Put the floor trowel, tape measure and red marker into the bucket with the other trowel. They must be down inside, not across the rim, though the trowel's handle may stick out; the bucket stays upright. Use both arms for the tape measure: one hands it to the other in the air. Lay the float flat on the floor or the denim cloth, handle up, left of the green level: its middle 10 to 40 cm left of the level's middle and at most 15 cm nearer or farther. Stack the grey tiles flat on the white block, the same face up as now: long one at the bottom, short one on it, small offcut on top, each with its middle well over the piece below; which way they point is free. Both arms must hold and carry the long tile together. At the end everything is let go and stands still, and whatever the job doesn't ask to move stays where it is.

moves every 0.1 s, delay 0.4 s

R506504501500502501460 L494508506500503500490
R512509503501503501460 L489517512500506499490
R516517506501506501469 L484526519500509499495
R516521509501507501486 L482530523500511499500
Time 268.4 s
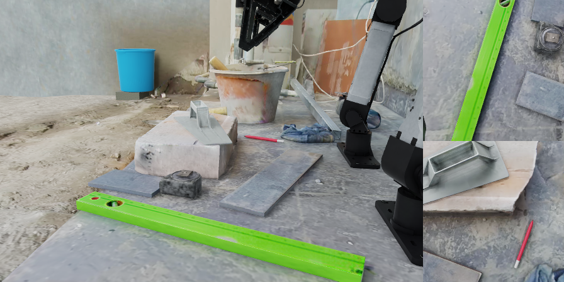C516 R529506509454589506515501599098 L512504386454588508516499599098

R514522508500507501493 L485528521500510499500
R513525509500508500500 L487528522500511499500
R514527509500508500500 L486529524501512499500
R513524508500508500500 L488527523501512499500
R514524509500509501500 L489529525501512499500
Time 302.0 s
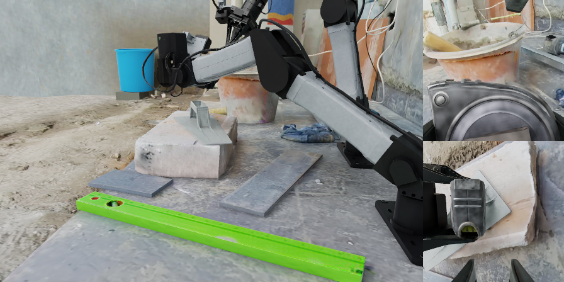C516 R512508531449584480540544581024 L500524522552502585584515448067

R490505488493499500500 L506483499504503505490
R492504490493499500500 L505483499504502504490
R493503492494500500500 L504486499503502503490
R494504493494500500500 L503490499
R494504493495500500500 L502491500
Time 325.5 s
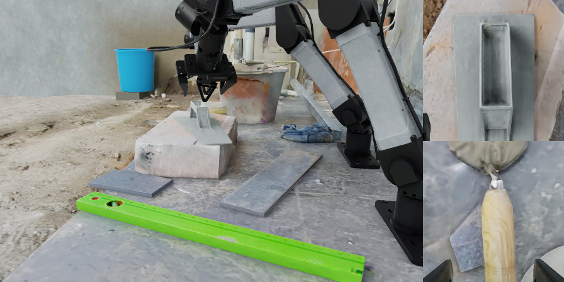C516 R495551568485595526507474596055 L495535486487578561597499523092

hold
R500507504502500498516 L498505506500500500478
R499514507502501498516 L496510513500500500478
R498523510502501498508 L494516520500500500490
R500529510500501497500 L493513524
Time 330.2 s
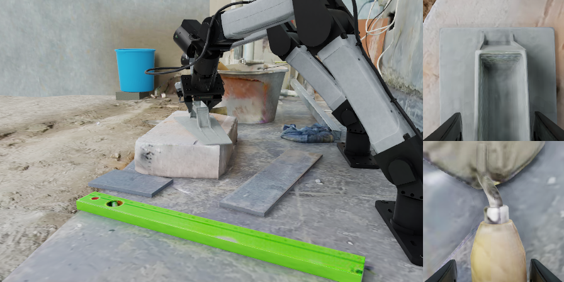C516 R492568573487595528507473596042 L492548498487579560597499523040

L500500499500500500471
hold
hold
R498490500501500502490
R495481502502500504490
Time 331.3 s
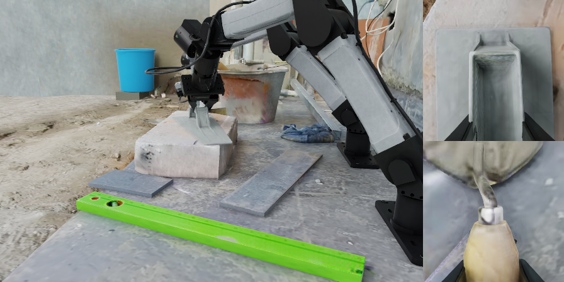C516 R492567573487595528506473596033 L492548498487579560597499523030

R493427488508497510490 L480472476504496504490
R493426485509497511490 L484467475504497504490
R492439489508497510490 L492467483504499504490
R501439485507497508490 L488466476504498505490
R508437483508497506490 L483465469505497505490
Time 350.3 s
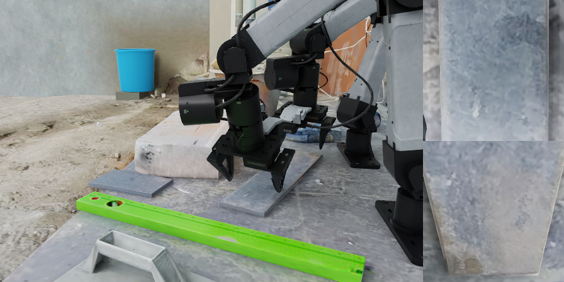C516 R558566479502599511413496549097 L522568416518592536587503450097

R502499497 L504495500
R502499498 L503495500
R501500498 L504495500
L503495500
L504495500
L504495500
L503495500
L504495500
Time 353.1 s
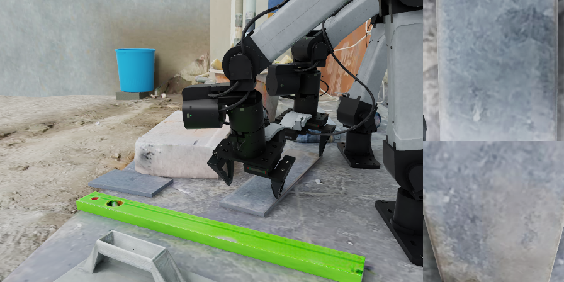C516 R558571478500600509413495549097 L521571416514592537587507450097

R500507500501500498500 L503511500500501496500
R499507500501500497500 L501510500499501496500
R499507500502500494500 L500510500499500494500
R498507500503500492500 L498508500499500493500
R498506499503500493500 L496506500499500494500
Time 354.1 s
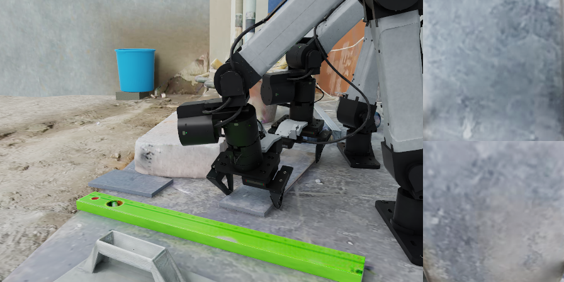C516 R556575478502599512413496550097 L522576416520591536587501450097

R504506500500500496500 L497505500
R504506500500500496500 L497505500
R503502499498500500500 L498505500
R502499499497500504500 L498505500
R502500499497500503500 L498505500
R500500498 L498505500
R499500498 L498505500
R498501499 L498504500
R498503500501500497500 L498505500
R499505500502500495500 L499504500
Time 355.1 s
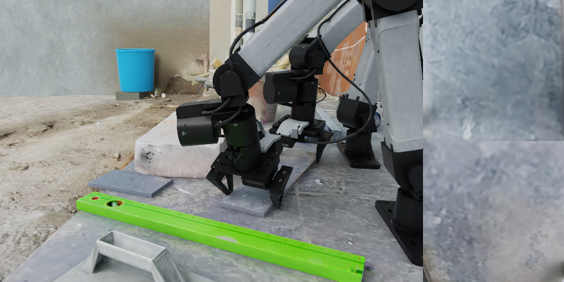C516 R556575478499599510413495550097 L522576416520591536587500450098

R500506501503500492500 L499504500
R501507501503500491500 L499504500
R502507501502500493500 L499504500
R504507501501499494500 L499504500
R505507501500499495500 L499504500
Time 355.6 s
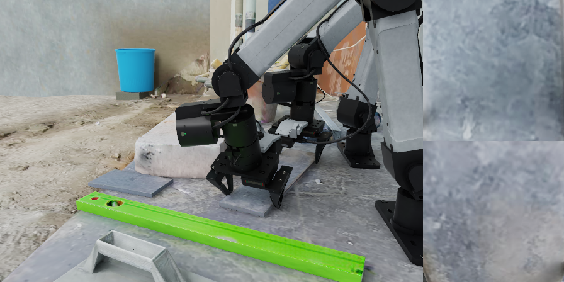C516 R555575477500600510414495550097 L522576416521591536587500450098

R505507501500499495500 L500504499
R505507501500499495500 L500504499
R505507501500499495500 L500504499
R505507501500499495500 L501504499
R505507501500499495500 L501504499
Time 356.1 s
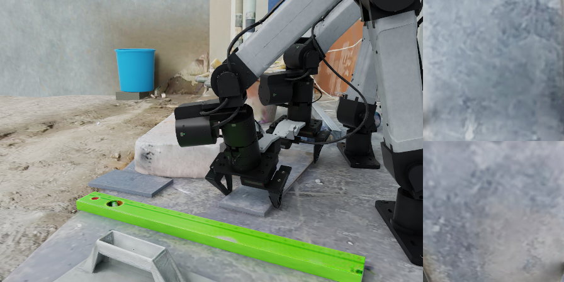C516 R555575477502599512414496550097 L521576416521591536587500450098

R505507501500500495500 L500504499
R505507501500500495500 L500504499
R505503501500499496500 L501504499
R505499502499499498500 L500504499
R505494503499498499500 L501504499
R504488504498498501500 L500504499
R503485504498497503500 L500504499
R500485504498497503500 L500504499
R500491504 L500504499
R499495504 L500504499
R499496503 L500504499
R499496503 L500504499
R499496503 L501504499
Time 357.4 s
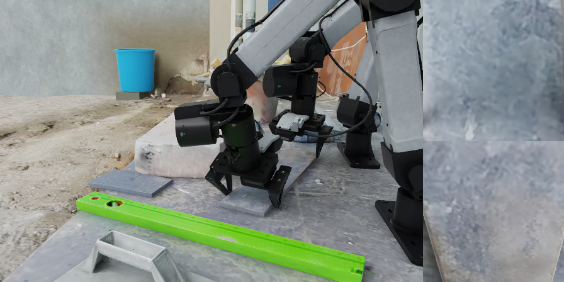C516 R556571478499600509413494548097 L521576416521591536587500450098

R499496503 L500504499
R499496503 L500504499
R497496501 L500504499
R497497500 L500504499
R496497499 L500504499
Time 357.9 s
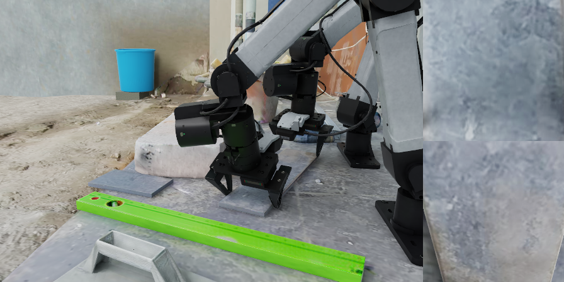C516 R556571478499600509412495548097 L521576416521591536587500450098

R496497499 L500504499
R496497499 L501504499
R496497499 L500504499
R496497499 L501504499
R496497499 L501504499
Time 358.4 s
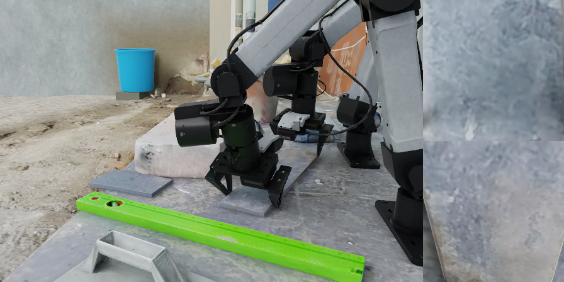C516 R556571479500600509412496547097 L521576416521591536587500450098

R497498500 L501504499
L500504499
L500504499
L500504499
L500504499
R499503500 L500504499
R499508500 L501504499
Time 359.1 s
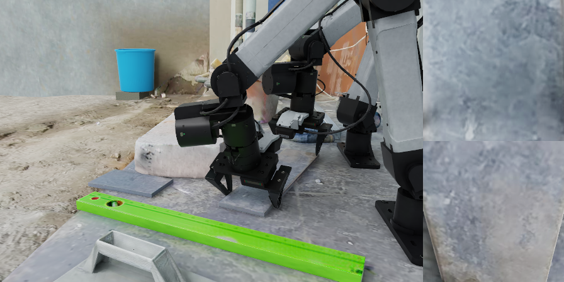C516 R555570478499600509412495547097 L521576416521591536587500450098

R499511500 L501504499
R501514500 L500504499
R504513502 L501504499
R507515502502501497500 L501504499
R508517503502501496500 L500504499
R508516503502501496500 L501504499
R508515503502500494500 L500504499
R508514503503500493500 L500504499
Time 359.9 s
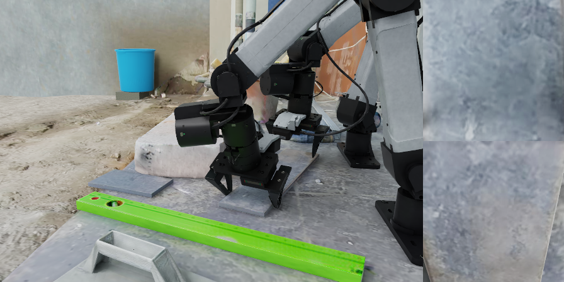C516 R553571478497600508412493547097 L521576416521591536587500450098

R507514502503500492500 L500504499
R505511502503501492500 L501504499
R502508501502501495500 L501504499
R500504500 L501504499
R500502500 L500504499
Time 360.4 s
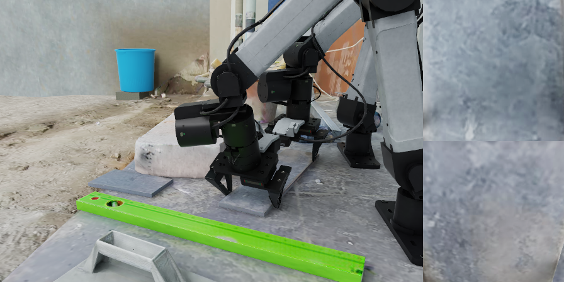C516 R554575478502599510412497547097 L521576416521591536587500450098

R500502500 L500504499
R500502500 L500504499
R500502500 L500504499
R500502500 L500504499
R500502500 L501504499
R500502500 L500504499
R500502500 L500504499
R501502500 L500504499
R501502500 L500504499
R501502500 L501504499
R501501500500500500460 L500502499500500499460
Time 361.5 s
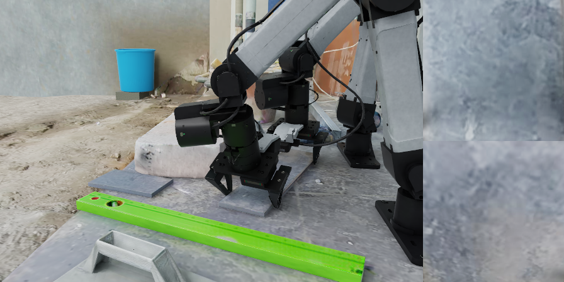C516 R554576478507599512412500547097 L521576416521591536587500450098

R501500500500500500460 L500500500500500500460
R500498499499500501460 L493493501501500504460
R499497499499500502460 L485486503501500507460
R498491499499500502460 L483477503502500508460
R497485499499500503490 L481468504502500510490
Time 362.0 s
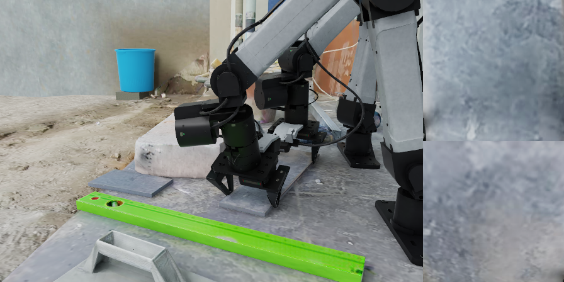C516 R554576478507599512412500547092 L521576416521591536587500450092

R496471500499499503490 L481455504502500510490
R497461501499499503490 L483445505502499510490
R492451505499498503490 L482434507503498511490
R488445509499497503490 L482429509503497511490
R482447515500496502490 L479432514503496509490
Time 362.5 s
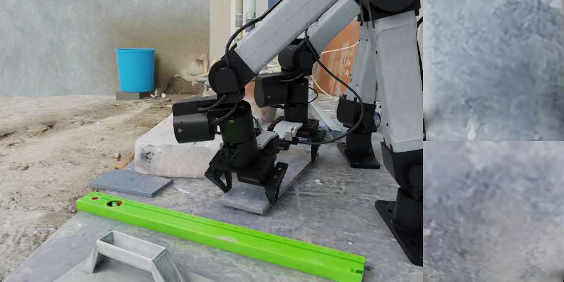C516 R554574478507599512412500548092 L520574416521591536586500450092

R479451519500495501490 L477438518503496507490
R473457525500494500490 L476444522503494507490
R471462529500493499490 L475450526503494506490
R471472530500493499490 L476460528503494505490
R472478530500494499490 L476466528504494505490
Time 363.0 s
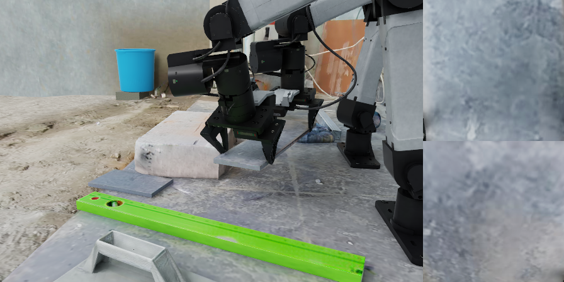C516 R550554482506599511412500547092 L518554419520591536587500451092

R476484526500494499490 L480471525504495504490
R476488527500494499490 L480475526504495504490
R475491528500494499490 L479477527504495505490
R475493528500494499490 L481479527504494504490
R475496528500494499490 L481483527504495504490
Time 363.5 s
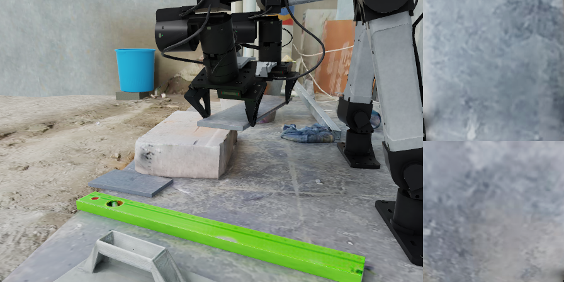C516 R537541493505599512408500539092 L509540429516592536591501458092

R475499529500494499490 L480485528504495504490
R476501527500494499490 L481486527504495504490
R474503528500494499490 L480489528504495504490
R472505528500494500490 L478490528505494505490
R473506527500494500490 L478491528505495505490
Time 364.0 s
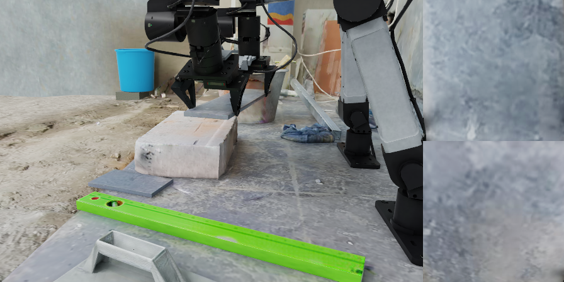C516 R525538505504599512405500533092 L502538438513592537594501465092

R474510527500495500490 L478494528505495505490
R473513527500495500490 L477497528505495506490
R474514525500495500490 L478497527505495506490
R477517524499495500490 L479500526504496505490
R479518522499496500490 L480500524504496506490
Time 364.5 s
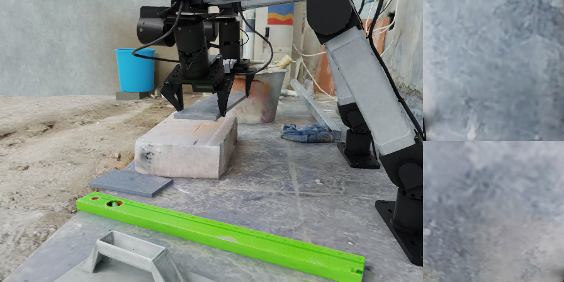C516 R513542517505599512403502525092 L495541448512592538596499472092

R485513516499497501490 L483496519504497506490
R491510509 L489497512503498504490
R494506506 L491498508503499504490
R493504506500499501490 L492500507503499503490
R495503504 L494499505503499502490
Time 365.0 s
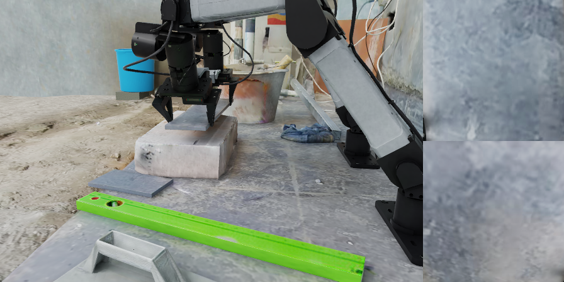C516 R502550527504599512402502519092 L489549457510592538598499479092

R497504503 L496501504
R498504503 L497502504
R499505503 L497503504502500502490
R500505503 L498503504
R501503501 L499501503
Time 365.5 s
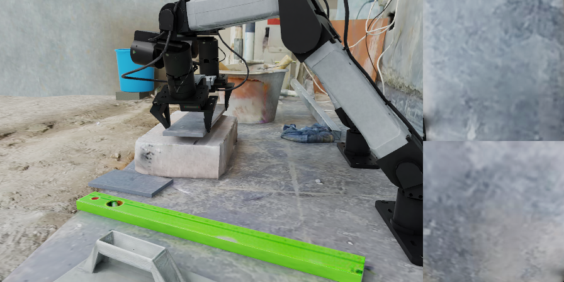C516 R500553529504599512402502517092 L488553459509592538598499480092

R502505501 L499503502
R501506500499500500490 L499504501501500500490
R502506500 L499504501
R504505499 L500503500
R504503499
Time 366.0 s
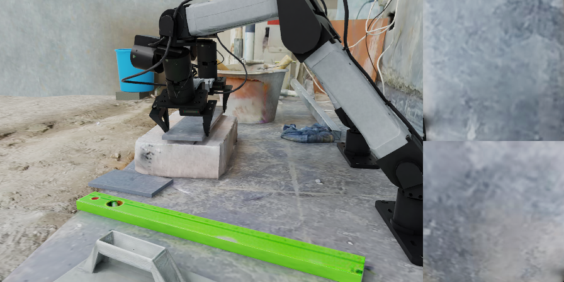C516 R498555530504599513401501516092 L487555461508592539598499481092

R504502498
R503501498
R503501498
R503501498
R503501498
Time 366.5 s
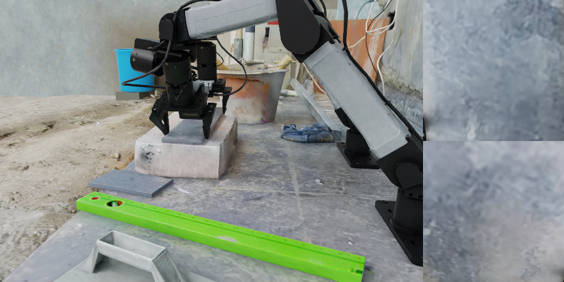C516 R498556531504599513401501516092 L487557461508592539598499481092

R503501498
R502500499498500501514 L497492501501500503514
R500498499499500501507 L493484503503500505507
R500491500499500501506 L492477504503500506506
R499485500 L493470503503500506500
R497473501500500502500 L493463503503500506500
R497467502500501502500 L494460502503500505500
R496471507500508504500 L495458500502499504500
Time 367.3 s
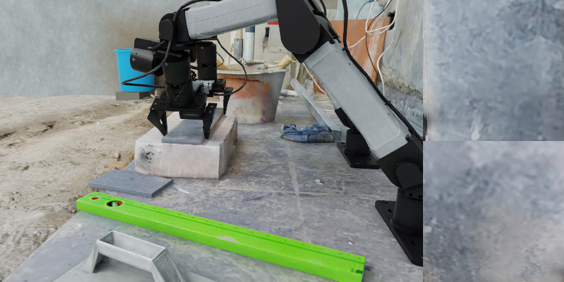C516 R498556531503599513401501517097 L486557461507591540598500481097

R495481512500515504500 L497461497502497502500
R496496515499522503500 L494473493501492499500
R496506517498525503500 L494485488500487494500
R496509516498527504500 L495494484500483492500
R496509515498528505500 L494498481500481491500
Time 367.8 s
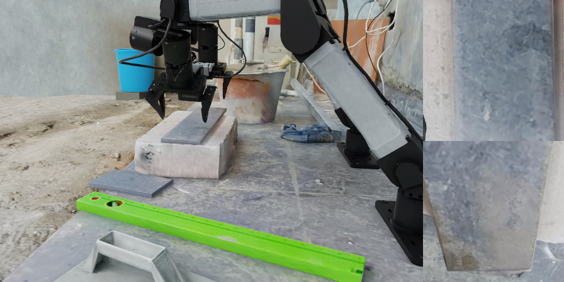C516 R497543532499599513402497520097 L485545462503591542598505481098

R495507514498528506500 L496500480500480489500
R492506514498528506500 L496495482502479491500
R492506514498528506500 L497493484503479491500
R492507513498528506500 L498490485503479492500
R493506513498528507500 L498483488504479494500
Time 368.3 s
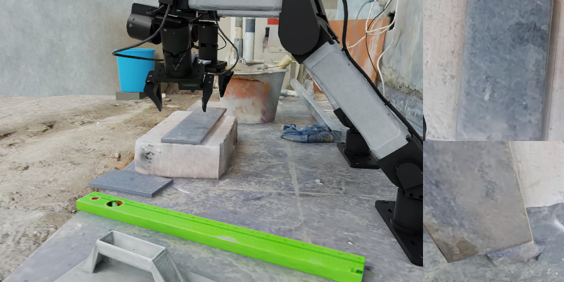C516 R497543538498599512413492548097 L484541458503591542600499494098

R491505514498529507500 L498480489505478495500
R492506514498529507500 L499480489505478494500
R492507514497529507500 L499481488505478494500
R493508515497529507500 L499483488505478494500
R493507516497529507500 L499484488505478493500
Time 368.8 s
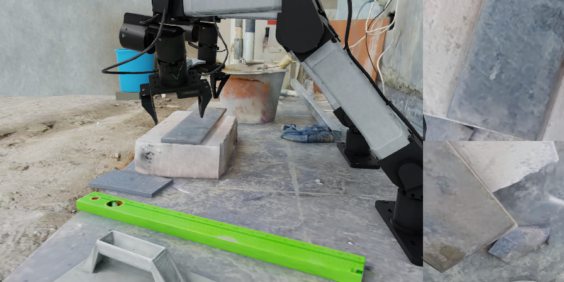C516 R495544544493599512434486574097 L482545453504591542598488517098

R492507517497529507500 L500484487505478493500
R491506517498528508500 L499484487505478494500
R491505518498528509500 L499484487505478494500
R492504519497528509500 L499484487505478493500
R494504519496528508500 L499485486505478493500
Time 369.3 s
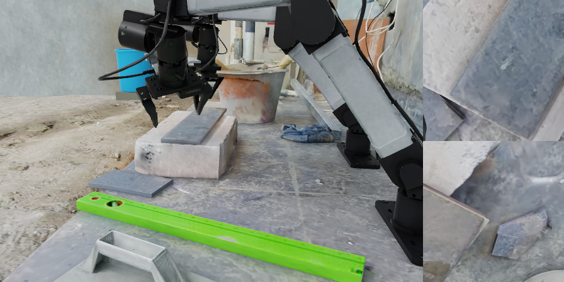C516 R493544549489598513464483592097 L481544450500590544589480540098

R493504520496528509500 L498485485505478493500
R493505518496528509500 L498484484505478494500
R493505517496528509500 L498483483506479495500
R495507515494528508500 L498482482506479494500
R496509514493528507500 L497482481505478494500
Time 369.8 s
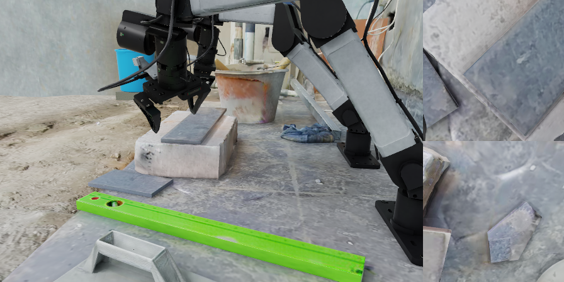C516 R491544557483597516498483599097 L480545446497589546575471560098

R501519513492528505500 L496484480505478495500
R504528512491528503500 L496486480505478495500
R508534511491522502500 L497495481504481494500
R510534510493517501500 L498502484504484494500
R510529508495512501500 L500507487503488495500
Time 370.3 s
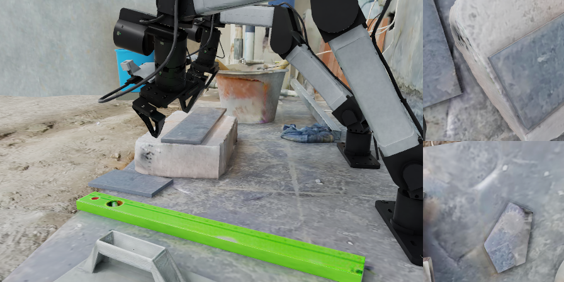C516 R490545563479596518532490594097 L479544440493587548556464575098

R508516505497509501500 L501503490503490496500
R506508502498506502500 L501500493502493498500
R504503502500504502500 L500497494502494499500
R505502501 L501497494502495499500
R504499501 L501496494502496500500
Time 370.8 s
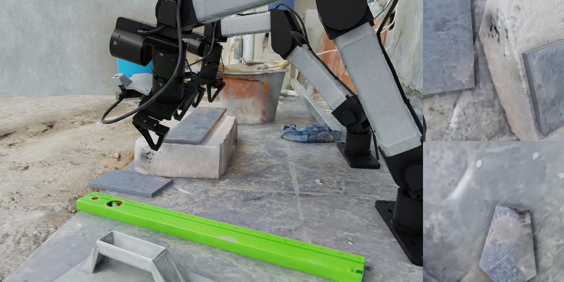C516 R492557569480597515553498585097 L477549435490587548538459583098

R504497502 L500496495502496500500
R504496502 L500496495502496500500
R504495502 L500495495502497500500
R503492501 L500493495502497500500
R502490500 L499491495502497501500
